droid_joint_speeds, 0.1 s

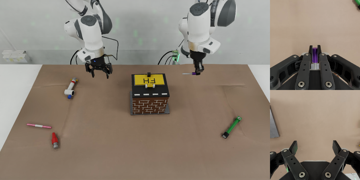R joints 32 -19 -10 -141 -7 128 34, 424 -238 162, 10 0 -100, -12 -99 -1, 84. L joints -16 -15 -9 -123 15 107 -114, 463 301 250, 7 28 -96, 100 -2 6, 14. Camera 1058 -40 876, -60 1 -80, 0 100 1

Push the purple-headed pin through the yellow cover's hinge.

[-0.20, 0.14, -0.36, -0.16, -0.01, 0.15, -0.39, 0.04, -0.15, 0.56, -0.22, 0.71, 0.09, -0.24, -0.41, 1.00]
